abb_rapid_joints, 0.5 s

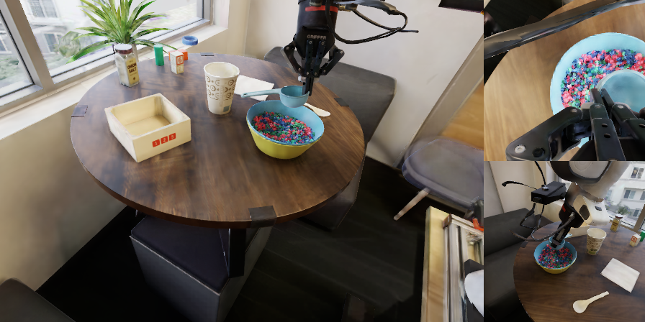R joints -5 11 -5 -96 17 90 42, 548 -9 143, -25 33 -91, 82 58 -1, 4. Camera 424 510 392, 32 -66 -67, -85 -52 10
MoveAbsJ [-4.9,11.3,-4.5,-96.2,17.2,90.4,41.7], vmax, fine, tool0;
g_MoveTo 4.1;

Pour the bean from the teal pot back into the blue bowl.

MoveAbsJ [0.7,-1.0,-1.7,-112.0,1.6,110.1,53.0], vmax, fine, tool0;
g_MoveTo 0.0;
